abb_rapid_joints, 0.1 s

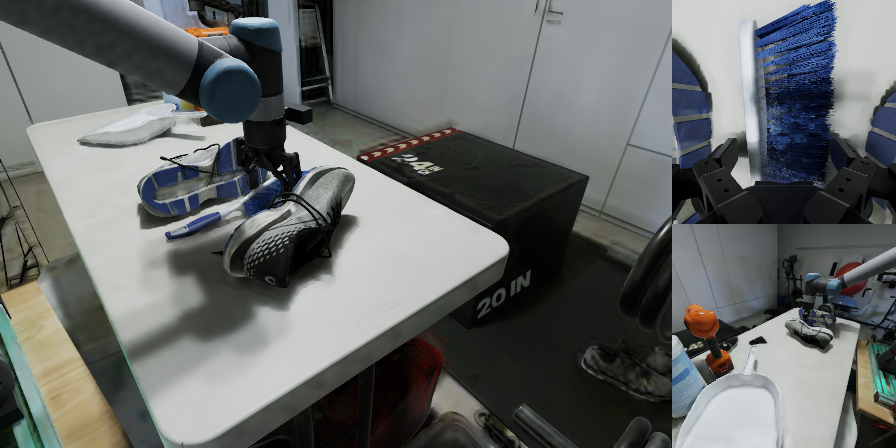R joints -193 -76 110 -123 -90 -22, 543 11 36, -1 1 -100, 16 -99 -1, 85. Camera 139 -602 435, 57 61 -55, 73 -69 0
MoveAbsJ [-193.4,-76.3,109.6,-122.8,-89.6,-22.4], vmax, fine, tool0;
g_MoveTo 84.9;

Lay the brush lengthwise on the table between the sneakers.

MoveAbsJ [-193.2,-80.2,105.1,-115.0,-89.9,-22.2], vmax, fine, tool0;
g_MoveTo 85.0;
